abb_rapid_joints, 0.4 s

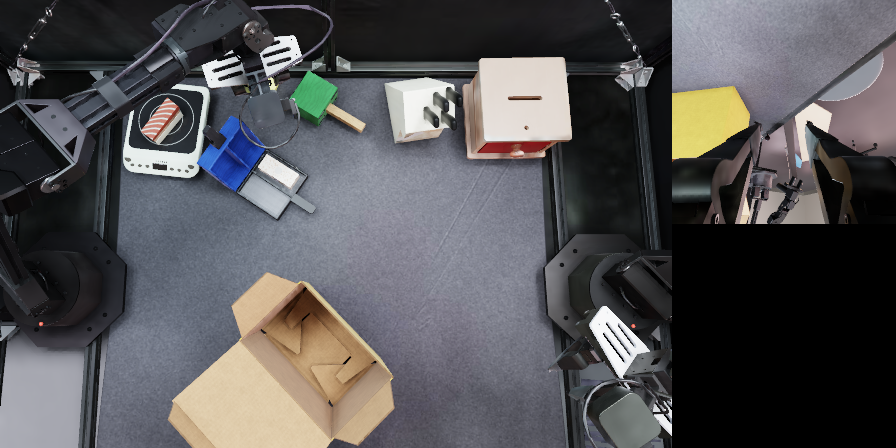R joints 41 -53 44 -5 69 6, -117 -305 233, -28 39 -87, -81 -58 0, 34. L joints 44 30 -18 3 77 115, 357 128 87, 3 3 -100, 33 -95 -2, 43. Camera -3 -1 857, 14 0 -99, 0 -100 0
T_ROB_R: MoveAbsJ [41.1,-53.1,43.8,-5.5,68.7,5.8], vmax, fine, tool0;
T_ROB_R: g_MoveTo 33.6;
T_ROB_L: MoveAbsJ [43.8,29.8,-17.6,2.6,77.3,115.1], vmax, fine, tool0;
T_ROB_L: g_MoveTo 42.8;

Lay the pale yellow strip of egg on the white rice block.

T_ROB_R: MoveAbsJ [41.1,-51.8,43.5,-5.2,68.8,5.3], vmax, fine, tool0;
T_ROB_R: g_MoveTo 33.7;
T_ROB_L: MoveAbsJ [45.9,30.0,-19.2,1.2,77.8,136.8], vmax, fine, tool0;
T_ROB_L: g_MoveTo 43.2;
